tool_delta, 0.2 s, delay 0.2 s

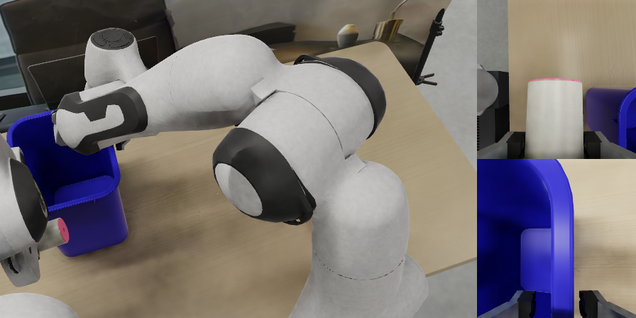R -265 881 641, -21 98 -6, 93 22 30, 35. L -335 787 388, 0 100 0, -30 0 95, 42. Camera 1098, 0 82 57, 100 0 0

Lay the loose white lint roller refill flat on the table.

R497503467500499500501 L500500500500500500458
